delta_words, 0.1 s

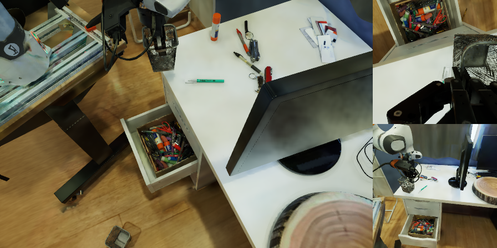R -68 495 488, 5 100 5, -15 -4 99, 6. Camera 662, 0 89 46, 100 0 0

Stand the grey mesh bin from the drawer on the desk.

R right 59 down 9 away 72 tipaway 1 tipright 1 close 6
